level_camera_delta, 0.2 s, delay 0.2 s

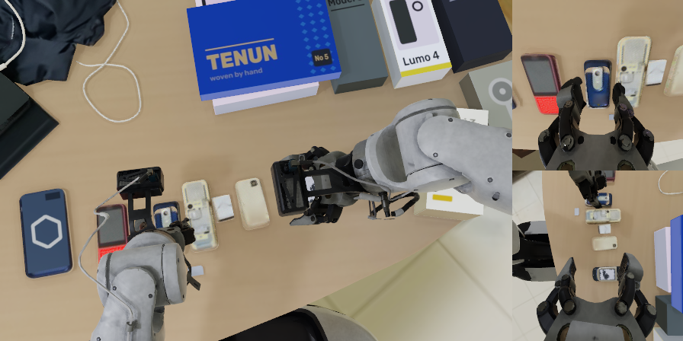R 51 772 149, -67 73 -11, -17 0 99, 81. L -155 887 114, -5 92 38, 99 0 15, 50. Camera 910, 0 97 24, 100 0 0

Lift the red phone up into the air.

R500500500500500500501 L499486501501500500502
